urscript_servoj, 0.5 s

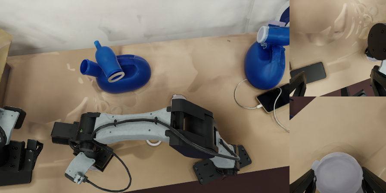R joints 63 123 95 -57 -14 -66, 161 93 46, -16 19 -97, 77 64 -1, 62. L joints -16 64 74 -75 6 13, 224 226 245, 39 -22 -89, -50 -86 0, 88. Camera 3 1 803, 38 -17 -91, -36 -93 3
servoj([1.0971, 2.1432, 1.6651, -0.9941, -0.2375, -1.1543]) # right
rq_move(95) # right
servoj([-0.2764, 1.1116, 1.2957, -1.3029, 0.1108, 0.2249]) # left
rq_move(26) # left

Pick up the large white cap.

servoj([1.0943, 2.1480, 1.6714, -0.9941, -0.2454, -1.1561]) # right
rq_move(201) # right
rq_move(25) # left
